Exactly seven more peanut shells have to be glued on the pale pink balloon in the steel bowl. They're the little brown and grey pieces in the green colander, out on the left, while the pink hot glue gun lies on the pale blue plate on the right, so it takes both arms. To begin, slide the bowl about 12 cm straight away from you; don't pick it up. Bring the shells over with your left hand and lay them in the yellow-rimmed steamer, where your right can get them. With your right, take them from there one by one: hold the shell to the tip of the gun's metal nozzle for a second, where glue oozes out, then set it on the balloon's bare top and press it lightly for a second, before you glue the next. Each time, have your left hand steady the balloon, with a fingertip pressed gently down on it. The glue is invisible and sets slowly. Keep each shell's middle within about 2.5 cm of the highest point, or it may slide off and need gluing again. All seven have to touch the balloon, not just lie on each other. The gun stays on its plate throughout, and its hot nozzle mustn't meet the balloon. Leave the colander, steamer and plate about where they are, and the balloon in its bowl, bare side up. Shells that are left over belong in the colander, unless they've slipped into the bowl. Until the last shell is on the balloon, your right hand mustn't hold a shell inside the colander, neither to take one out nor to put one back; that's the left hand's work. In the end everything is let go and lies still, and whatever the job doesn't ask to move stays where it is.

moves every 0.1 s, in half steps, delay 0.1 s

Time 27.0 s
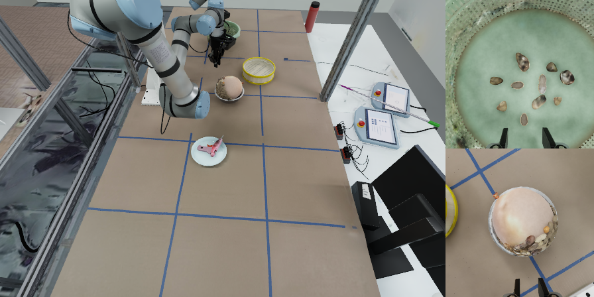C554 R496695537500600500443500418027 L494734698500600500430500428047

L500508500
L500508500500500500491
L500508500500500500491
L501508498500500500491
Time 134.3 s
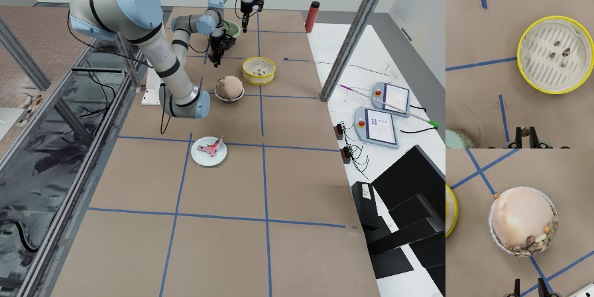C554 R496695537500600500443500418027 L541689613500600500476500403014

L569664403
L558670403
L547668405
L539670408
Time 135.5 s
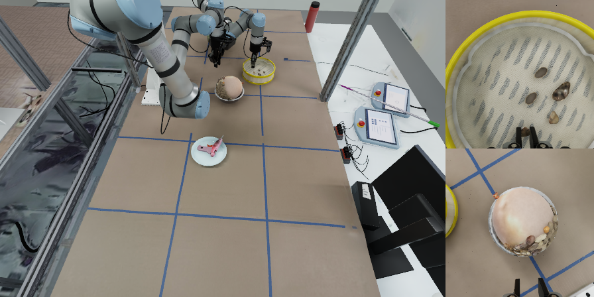C554 R496695537500600500443500418027 L556734588500600500475500403014

hold
L499496502
L499496502
L501496503
L501496503
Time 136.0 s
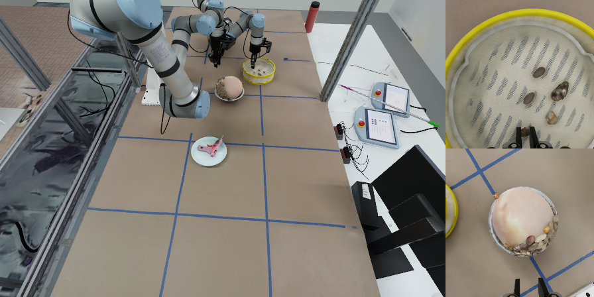C554 R496695537500600500443500418027 L556734588500600500475500403014

L500498504
L501498503
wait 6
L501512503
L502524505
L502524505
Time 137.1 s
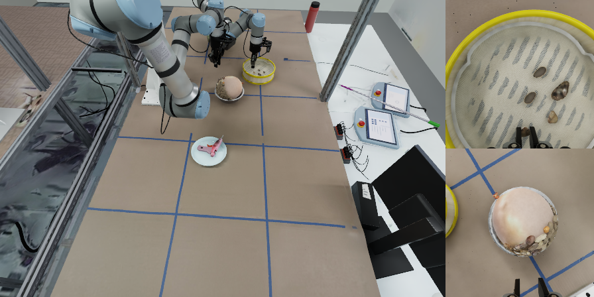C554 R496695537500600500443500418027 L556734588500600500475500403014

L500522504500500500514
L499516502500500500511
L497510501500500500511
L496506500500500500511
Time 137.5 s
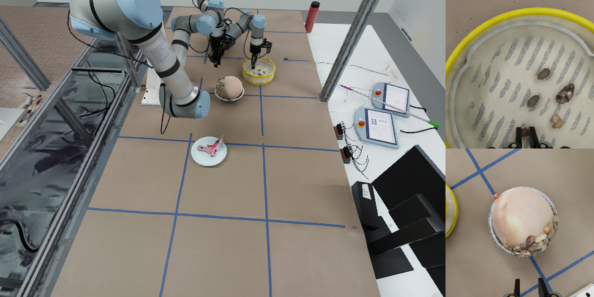C554 R496695537500600500443500418027 L557736589500600500476500403016

L496506500500500500506
L496504500
L496502499
hold
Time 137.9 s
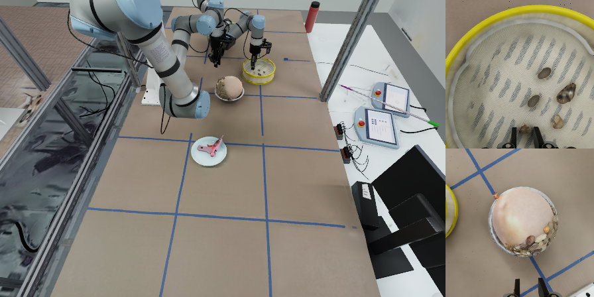C554 R496695537500600500443500418027 L556736589500600500476500403025

hold
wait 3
L502464501
L499430502
L487396527500506500500
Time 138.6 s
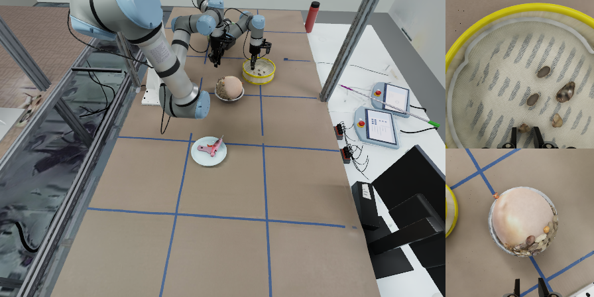C554 R496695537500600500443500418027 L556736589500600500475500403025

L474372554500512500500
L453368585500520500500
L439370609500524500500
L448404591500520500500
